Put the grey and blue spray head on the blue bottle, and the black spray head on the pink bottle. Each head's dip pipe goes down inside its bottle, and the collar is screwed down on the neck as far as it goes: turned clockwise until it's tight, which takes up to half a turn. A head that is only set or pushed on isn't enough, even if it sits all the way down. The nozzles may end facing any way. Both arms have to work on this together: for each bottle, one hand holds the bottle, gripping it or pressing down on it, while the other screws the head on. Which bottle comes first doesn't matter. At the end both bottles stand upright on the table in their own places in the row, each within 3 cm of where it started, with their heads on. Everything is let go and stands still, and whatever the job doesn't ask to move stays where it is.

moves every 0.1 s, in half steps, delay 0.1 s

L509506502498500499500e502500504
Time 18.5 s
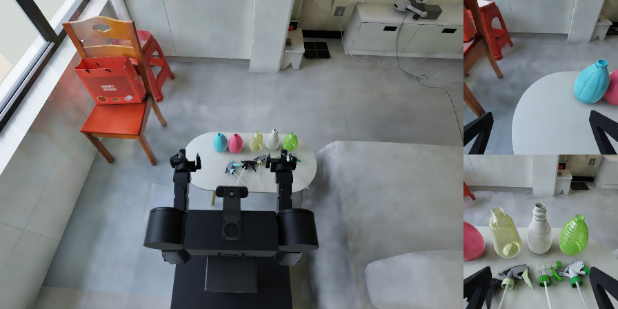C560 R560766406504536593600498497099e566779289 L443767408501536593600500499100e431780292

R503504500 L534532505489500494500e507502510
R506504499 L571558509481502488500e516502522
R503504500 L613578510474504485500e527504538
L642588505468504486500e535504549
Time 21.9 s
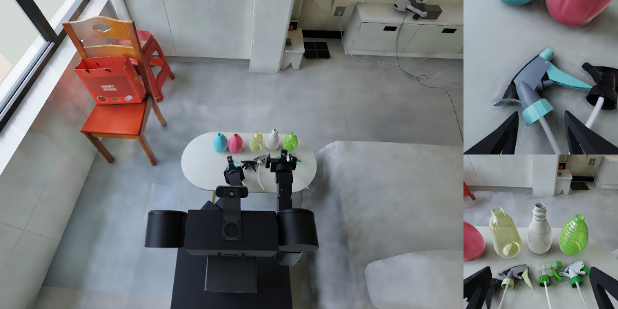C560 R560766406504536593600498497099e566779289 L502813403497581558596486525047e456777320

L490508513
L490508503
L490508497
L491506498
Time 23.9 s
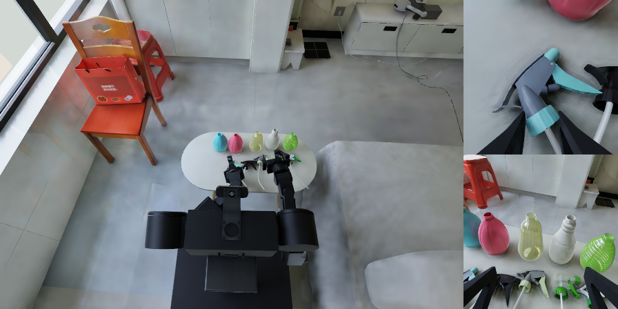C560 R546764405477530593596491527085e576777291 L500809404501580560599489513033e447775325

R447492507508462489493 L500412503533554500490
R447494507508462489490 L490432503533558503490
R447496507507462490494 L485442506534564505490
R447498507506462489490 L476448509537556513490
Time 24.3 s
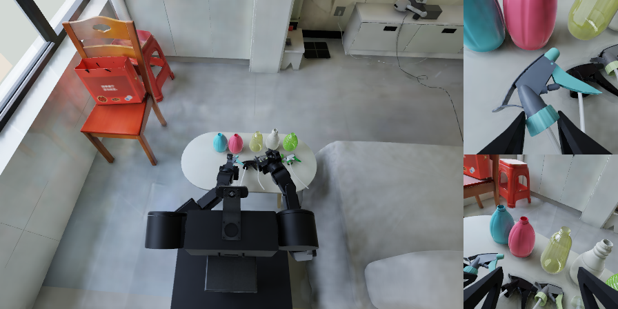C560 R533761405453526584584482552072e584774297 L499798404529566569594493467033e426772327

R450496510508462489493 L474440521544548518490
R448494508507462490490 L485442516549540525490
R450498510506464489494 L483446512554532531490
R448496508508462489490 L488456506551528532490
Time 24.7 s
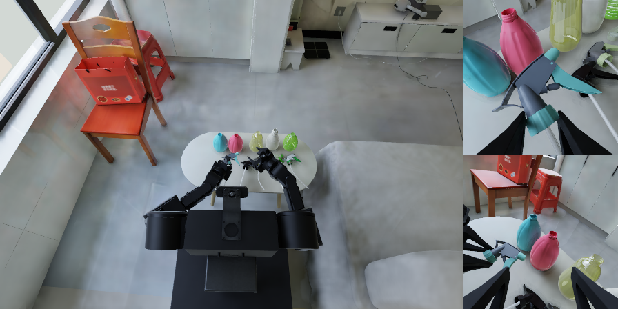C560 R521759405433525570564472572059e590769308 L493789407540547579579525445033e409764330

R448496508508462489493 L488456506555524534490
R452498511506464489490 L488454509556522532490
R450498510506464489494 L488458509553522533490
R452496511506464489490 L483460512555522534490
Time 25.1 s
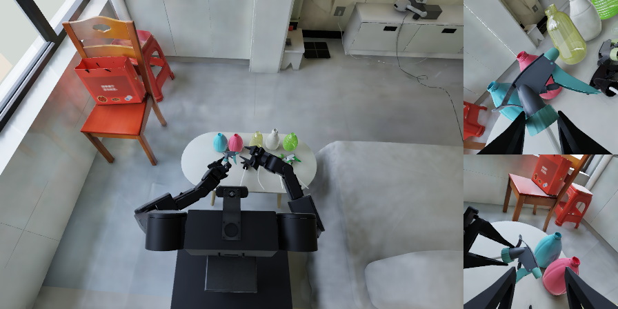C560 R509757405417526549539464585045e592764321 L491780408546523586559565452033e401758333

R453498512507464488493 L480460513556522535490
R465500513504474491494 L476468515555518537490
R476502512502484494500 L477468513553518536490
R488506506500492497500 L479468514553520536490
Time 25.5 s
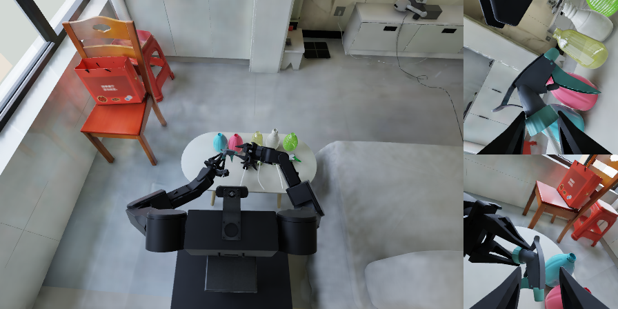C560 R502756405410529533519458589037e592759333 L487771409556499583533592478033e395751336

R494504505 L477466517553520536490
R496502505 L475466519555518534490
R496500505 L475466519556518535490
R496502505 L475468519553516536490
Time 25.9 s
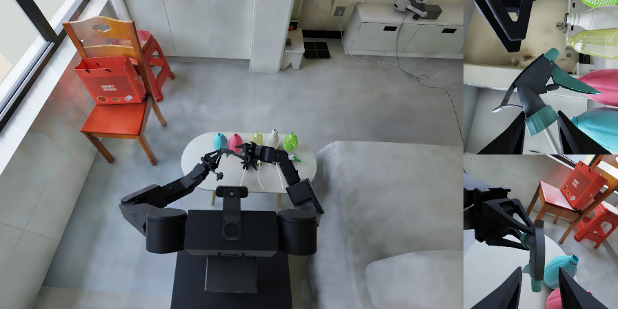C560 R501756405410529532518458589037e591758334 L484764410571483569508598516033e391744339

R496500505 L473468519553516536490
R498500503 L479474517541512526490
L484484518525506517490
L495492506513504510490
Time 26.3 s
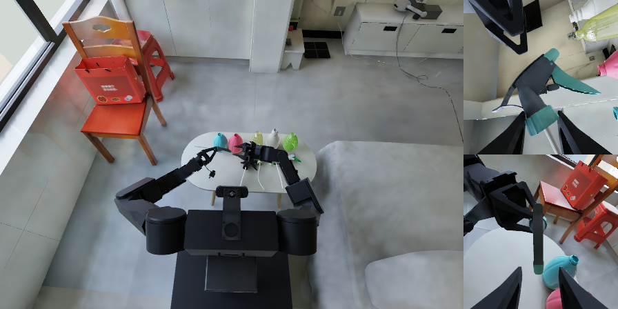C560 R501756406410530532518459589037e591758334 L480759412580479557494590543033e388739342

L498492506
L502492504
L503494502
L503494502
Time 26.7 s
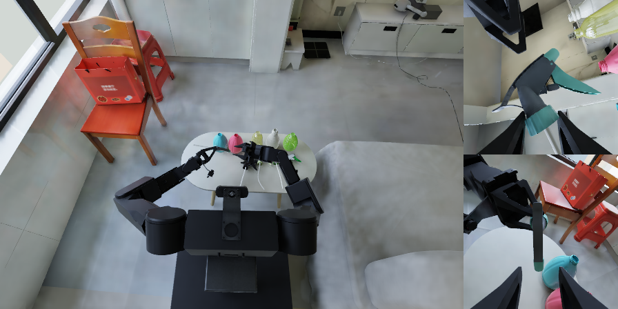C560 R501756406410530532518459589037e591758335 L479759413580479555492589545033e388738342

L503496502
hold
hold
hold
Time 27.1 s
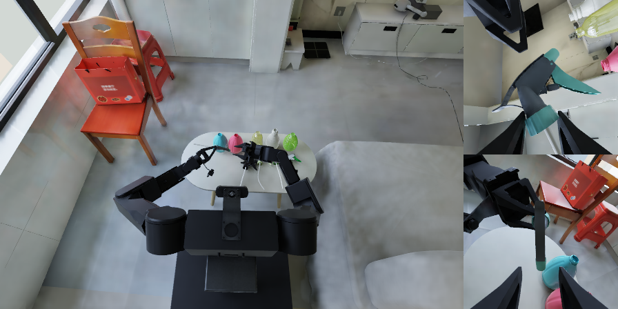C560 R501756406410530532518459589037e591758335 L480758413581479555492588546033e388738343

hold
R490502503503500500500
R482506504
R464508508504502501500
R453512515508504499500
R448512513
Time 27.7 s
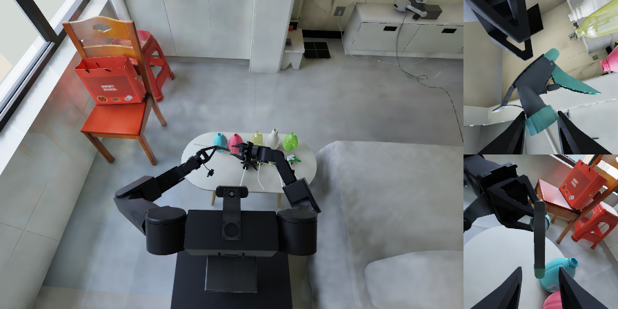C560 R495759408411529535519454587037e587759336 L480758413581479555492588546033e388738343

R450512512
R469510514
R480508510
R495506506
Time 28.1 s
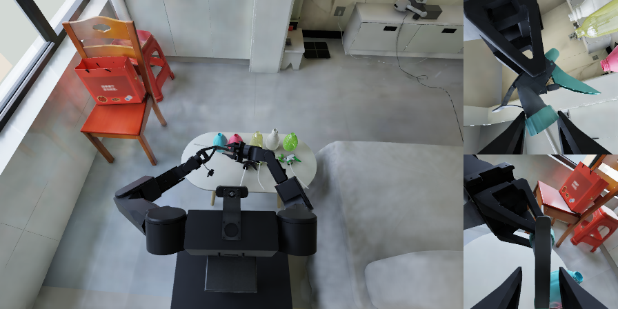C560 R488760410411529534518454587037e581760339 L480758413581479555492588546033e388738343

hold
hold
hold
R500498503500500500464
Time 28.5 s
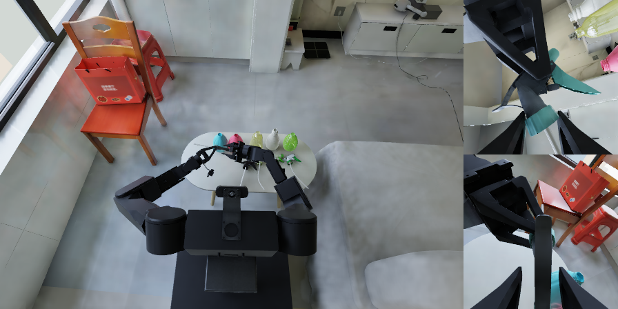C560 R487761410411529534519454587037e580760339 L480758413581479555492588546033e388738343

R500498503500500500464
R500500500500500500479
R500500500500500500490
R500500500500500500490
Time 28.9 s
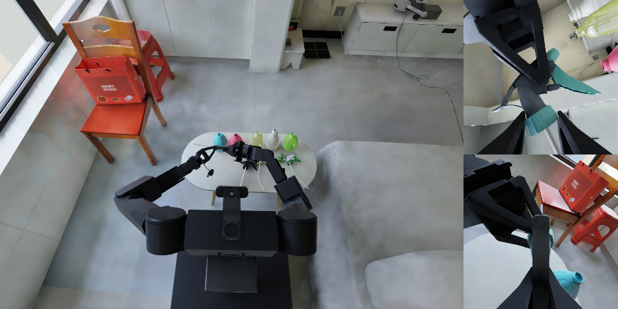C560 R487761411411529534519454587011e580760340 L480758413581479555492588546033e388738343

R500500500500500500490
L501500498500500500514
hold
hold
L501500498501500498490
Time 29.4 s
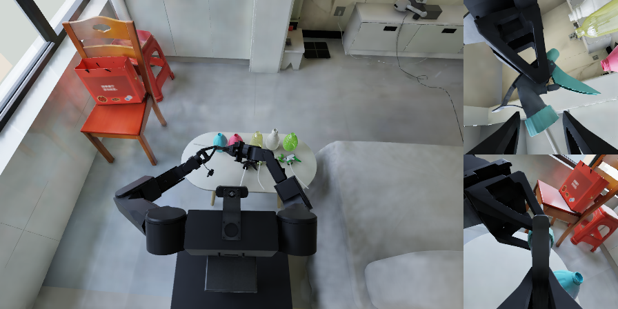C560 R487761411411529534519454587011e580760340 L480758413581479555492588546045e388738343

L501500498500500500489
L497502500500500500494
hold
hold
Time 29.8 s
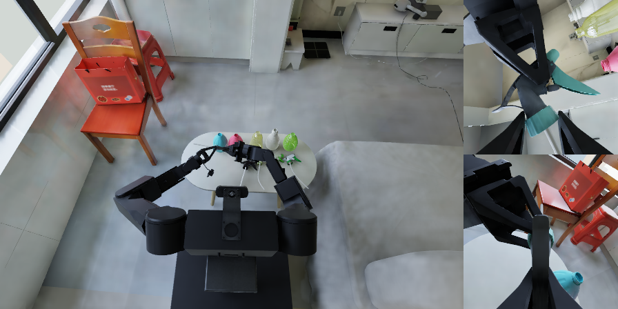C560 R487761411411529534519454587011e580760340 L480758413581479555492588547034e388738343

hold
L486506492498500499519
L473508482498500499519
R507498498504504495490 L456514472499498502511
R511496496509506492490 L442524461
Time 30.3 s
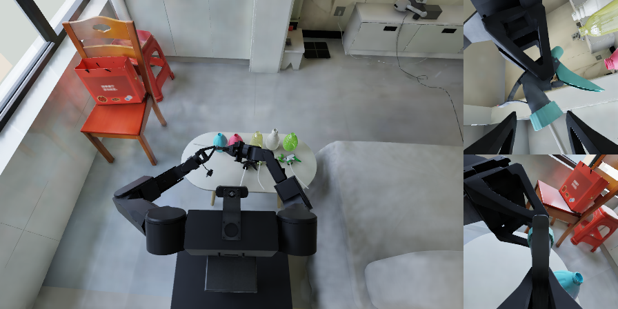C560 R488761411411530536519454587011e581761339 L476758412581477554492587548052e386737341

R535484484531520476490 L461532472488500496500
R555468471549532459490 L486530492482500491500
R563460447554524456490 L499542514466500479508
R556450447556516457490 L506562522450500467508
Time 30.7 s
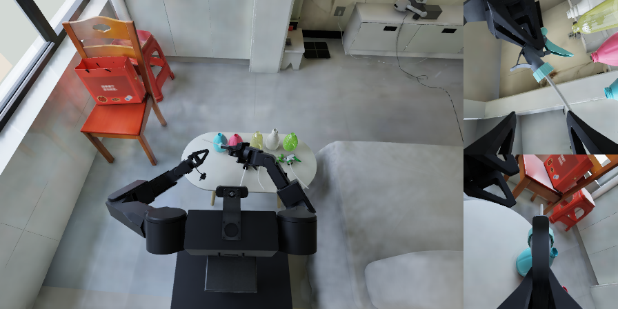C560 R496759412428538558520431570011e585761335 L469761410579478557498592539054e383737338

R552440452554502453490 L513578523447500470510
R550442450550492448490 L513580520446500469506
R550442460552482442490 L509572522449500468508
R546430470552474442490 L509568522447500467506
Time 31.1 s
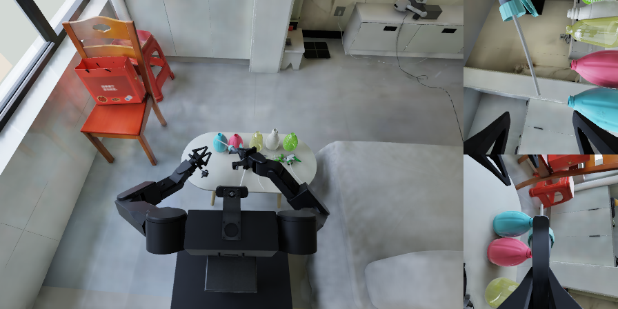C560 R510751405446538575485408535011e599753333 L469774418573482566526597498066e390742341

R536442472549474439490 L507560520447500467509
R529456472546474437490 L505550524450500467507
R513470470543470437490 L501540528450498467509
R511472476543470437490 L501538528450498467506
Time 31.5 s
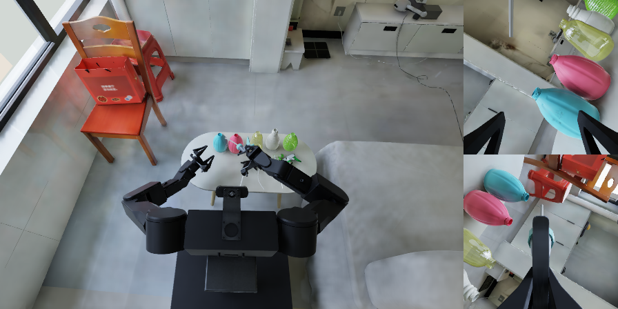C560 R517743403450535579441420499011e611734341 L470785423570492571548578461078e394746342

R511482476538472436490 L501528528451498465508
R509482474539472439490 L499522532450498467506
R507488475527478455490 L500514533453498466509
R506494479516486469490 L497502540455496466507
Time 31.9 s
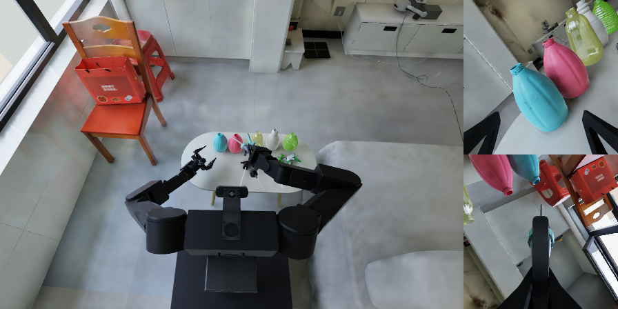C560 R520740402452535580416454470011e614717348 L470793427569504572564542436088e396747343

R502496484508492486490 L497500543457496467509
R501496486 L497502540456498469506
R501496488 L495502534467498477505
R498496489 L494498528481496485500
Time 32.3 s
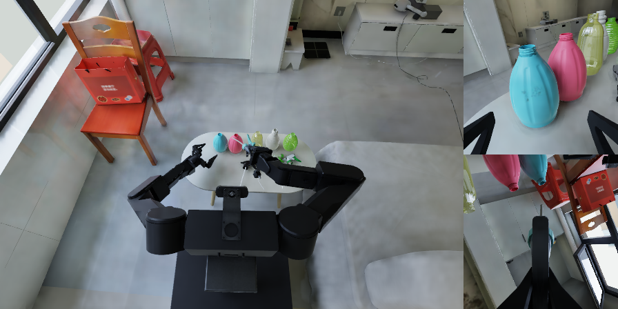C560 R520740401453536581414461467011e615712350 L469794432570512570570505429097e398746345

R498496489 L498496516490498493500
R502496491 L504494508
R501498496 L507490508
L507490508
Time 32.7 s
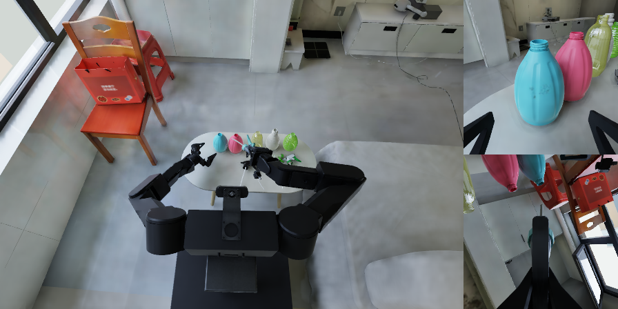C560 R520739400452536580415461466011e615712350 L468795434570514570571500430098e398746346

L507490508
L507490508
L505492506
L500496503
hold
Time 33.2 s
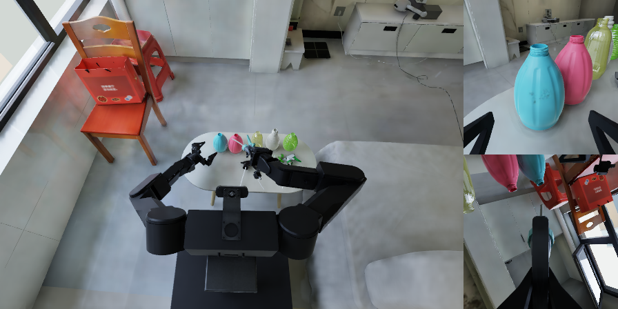C560 R520739400452536580415461466011e615712349 L469794435570513570571500429098e399746347

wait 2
L507500508
L513500515
L532500534
L544502548
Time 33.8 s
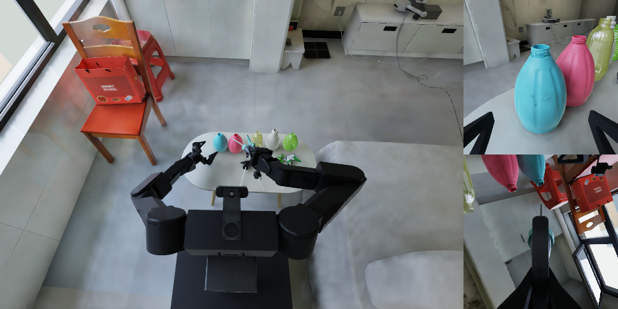C560 R520739400452536580415461466011e615712349 L472794437570513570571499430098e403746350

L547506554
L542510550
L531518539
L524520531
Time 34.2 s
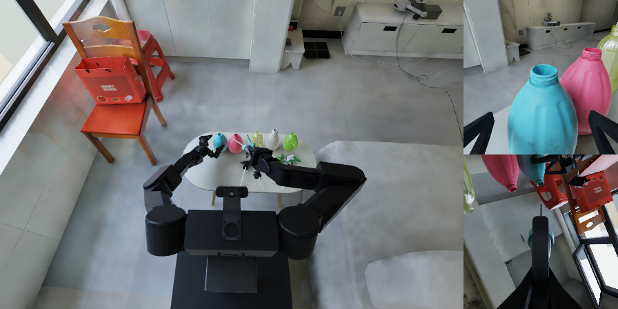C560 R520739400452536580415461466011e615712349 L480793447570511571571499430098e413745357

L515516519
L507512513
L502508504
L500506500
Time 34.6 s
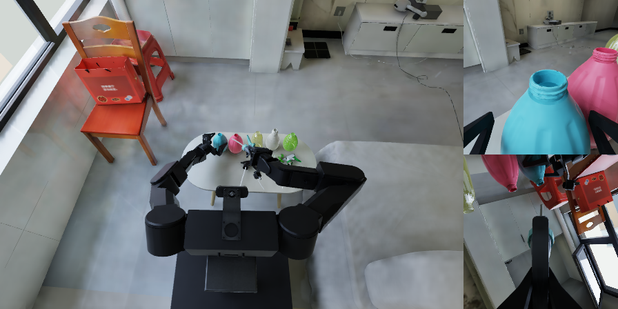C560 R520739400452536580415461466011e615712349 L483795451569512571572499430098e419745361

L502504497
L502504497
L502502497
L502504497
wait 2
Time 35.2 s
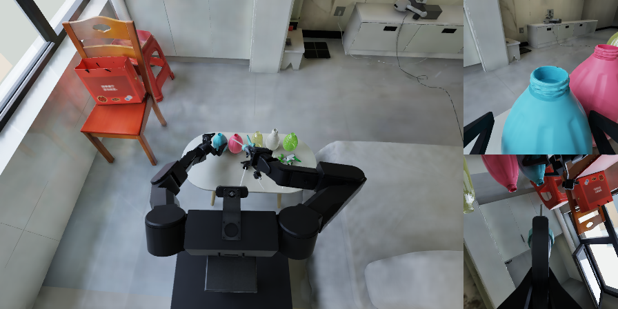C560 R520739400452536580415461466011e615712349 L483796451569512571572499430098e420745361

hold
hold
L500500500500500500465
L500500500500500500465
L500500500500500500479
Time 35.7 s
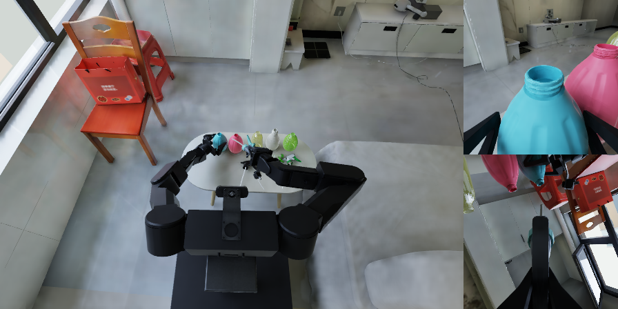C560 R520739400452536580415461466011e615712349 L483796451570512571571499430079e420744361

L500500500500500500485
L500500500500500500485
L500500500500500500485
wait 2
L493486492
L487472485
L476450469504500501490
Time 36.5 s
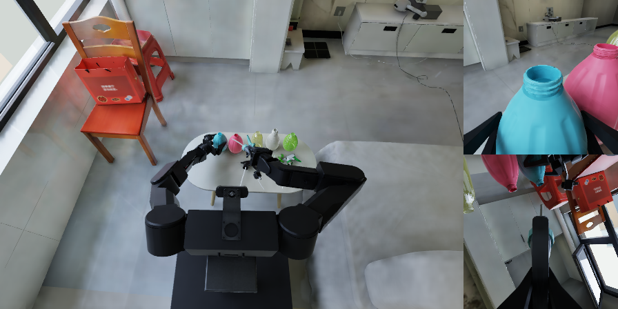C560 R520739400452536580415461466011e615712349 L485793450570514570570501429079e416744360

L456442462505500504490
L458434446513506520490
L466422446523508535490
L483422447532514544490
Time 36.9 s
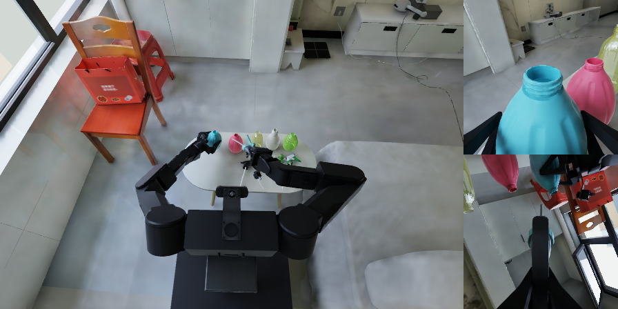C560 R520739400452536580415461466011e615712349 L474780445567519572569520431079e402740354

L492440451534516551490
L497452458533514553490
L490442467537514553490
L487444468537514553490
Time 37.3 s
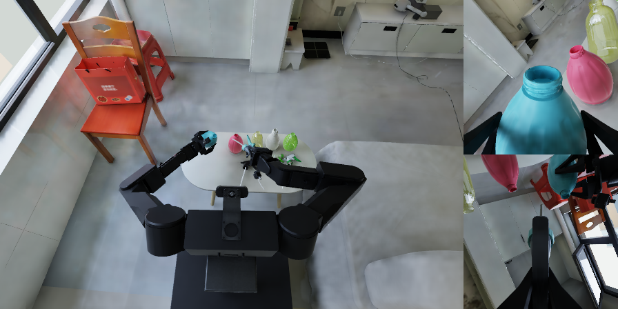C560 R520739400452536580415461466011e615712349 L471772438563529572545562436079e391732351

L484450465534512554490
R494500498503494502490 L485454463533512553490
R487502497505486504490 L487452465533512553490
R488510503506478505490 L492462471524510538490
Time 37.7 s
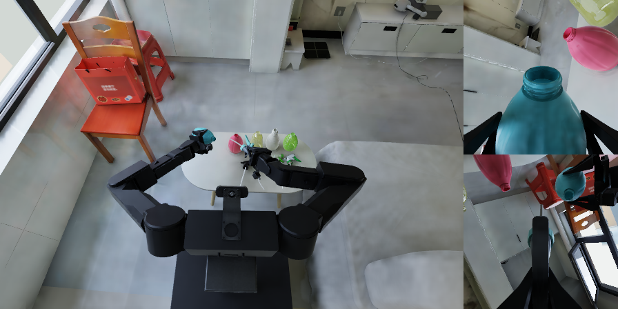C560 R517738398446533578418459460011e615711349 L468765434555535576513586451079e385723351

R490512510509474504490 L495470476515508524490
R500522523509478502490 L497488485506504512490
R496522525508478503490 L496494492
R503520525506486502490 L495498496
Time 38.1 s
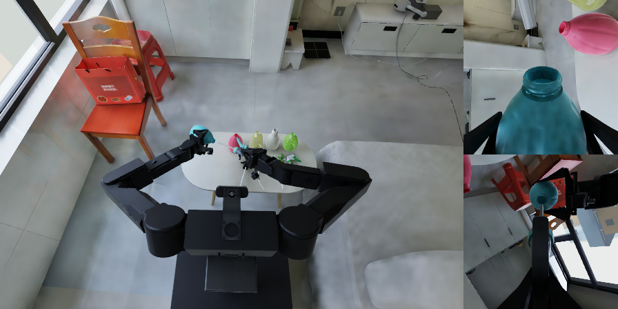C560 R509737395424522561436457436011e618709347 L467761431553536577496591460079e382718351

R509520527506494499490 L495498496
R513516523 L495498496
R515516519498504496490 L495498496
R513512515 L495498496
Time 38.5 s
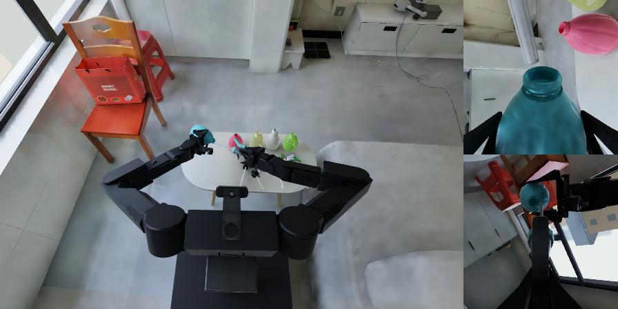C560 R508738396421520558440458432011e618709347 L467761431553536577496591460079e382718350

R513510515 L497498498
R513508515
R513510515
R510508513
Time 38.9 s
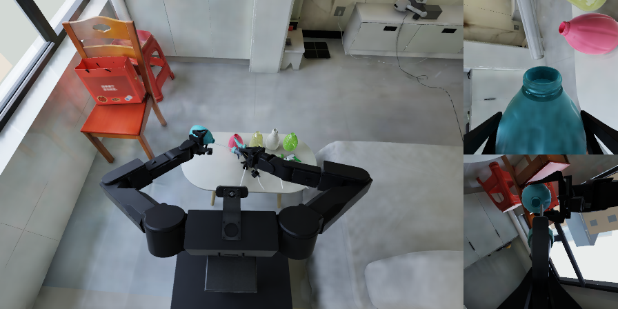C560 R509738397422520559439458433011e618709347 L467760430553536577496592460079e382718350

R507504508
R503502502
hold
hold
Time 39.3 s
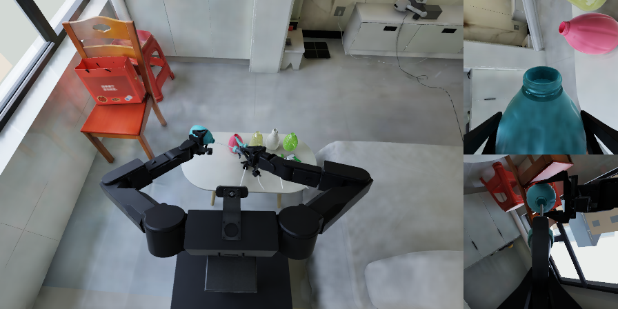C560 R510739398423521560438459434011e618709347 L467760430553536577496592460079e382718350

hold
R498502503
R495502504
R487506507
R481506508
R476508512
R471506508
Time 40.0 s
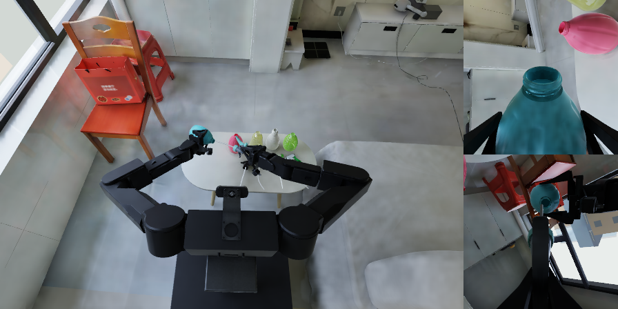C560 R510740400423521560437459434011e617709348 L467760430553536577496592460079e382718350

R472508511
R473508509
R465512516
R454516520
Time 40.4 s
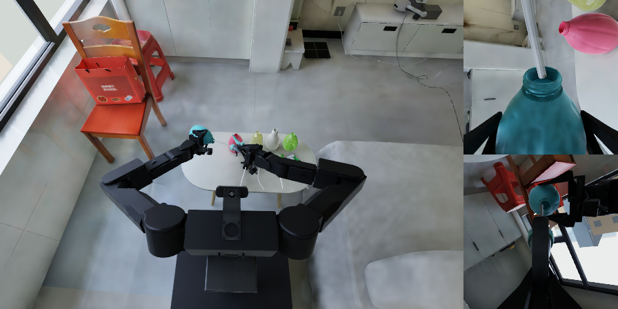C560 R506741403423521560437459434011e613711351 L467760430553536577496592460079e382718350

R445522526
R444524528
R445526529498498499490
R448526528
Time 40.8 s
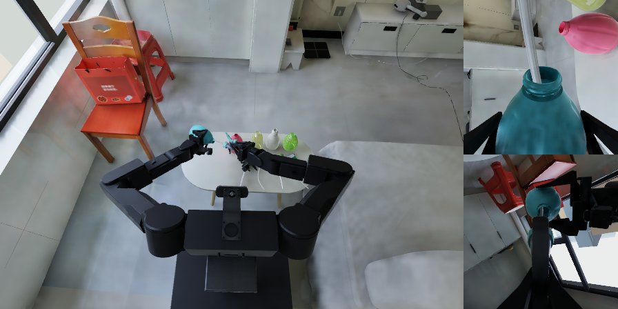C560 R496745409423521560437459434011e605715358 L467760430553536577496592460078e382718350

R451522525
R451520521
R462516514
R471512508
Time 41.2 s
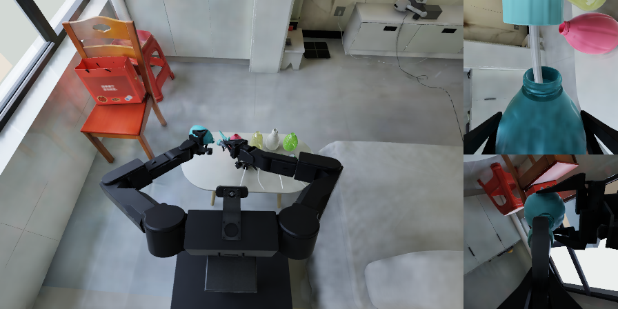C560 R489748414423522560437459434011e598717363 L467760430553536577496592460078e382718350

R483508502
R487506497
R489506494
R489504494
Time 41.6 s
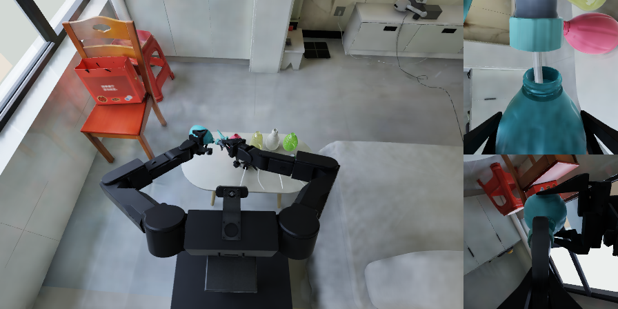C560 R488749415423522560437459434011e596718364 L467760430553536577496592460078e382718350

R489504494
R491502496
R492502497
R497504498
R500502497
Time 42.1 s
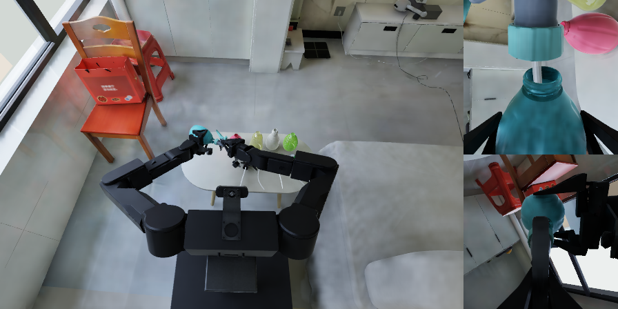C560 R487748415423522559438459434011e595718364 L467760430553536577496592460078e382718350

R500504497
hold
hold
hold
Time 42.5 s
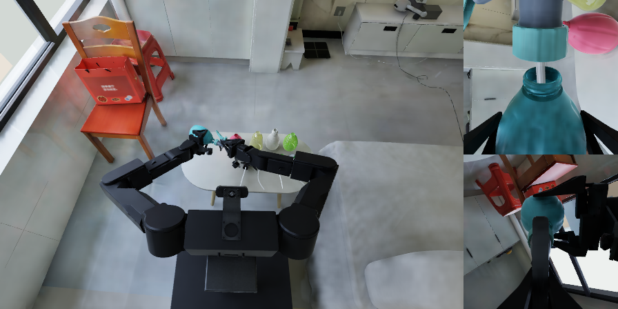C560 R487749415423522559438459434011e595719364 L467760430553536577496592460078e382718350

hold
R492500504
R484502508502502501490
R479504511
R479506514
